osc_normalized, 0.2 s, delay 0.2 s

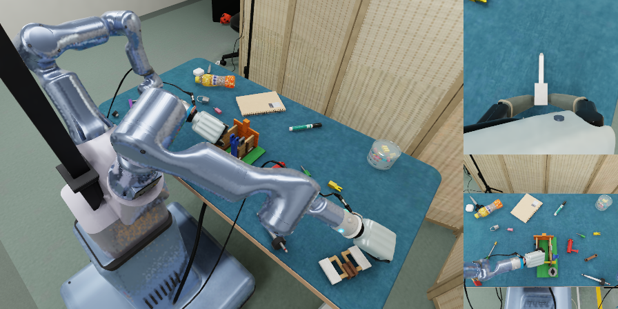R 403 -574 39, 47 18 -87, 35 -94 0, 14, tips -6 77 131, -4 116 138, -12 86 85, -30 85 81, -49 91 78. L 364 12 76, 50 1 -86, 1 -100 -1, 8, tips -8 78 132, -6 112 138, 5 86 86, 23 87 81, 41 93 79. Camera -130 -521 780, 49 47 -73, 68 -73 0

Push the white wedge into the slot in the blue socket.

[0.000, 0.000, 0.000, 0.000, 0.000, 0.000, 1.00, 0.000, 0.000, 0.000, 0.000, 0.000, 0.000, 0.000, 0.000, 0.000, 0.000, 0.000, 0.000, 0.000, 0.000, 0.000, 0.005, -0.002, -0.002, 0.000, 0.000, 0.000, 1.00, 0.000, 0.000, 0.000, 0.000, 0.000, 0.000, 0.000, 0.000, 0.000, 0.000, 0.000, 0.000, 0.000, 0.000, 0.000]
